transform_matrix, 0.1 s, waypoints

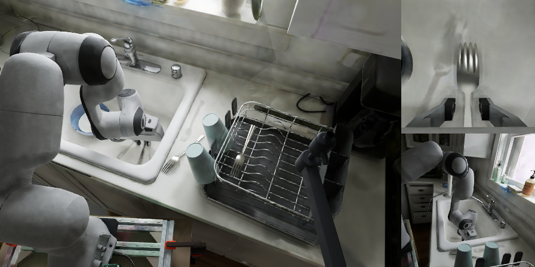R 432 -77 -163, -20 -7 -98, -9 -99 9, 33. Camera -113 -349 848, 51 2 -86, 4 -100 0
matrix: 0.976 -0.089 -0.198 0.432 -0.105 -0.992 -0.071 -0.077 -0.190 0.091 -0.978 -0.163; gripper: 0.033

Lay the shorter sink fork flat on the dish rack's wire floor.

matrix: 0.980 -0.077 -0.182 0.436 -0.091 -0.993 -0.072 -0.079 -0.175 0.088 -0.981 -0.180; gripper: 0.034
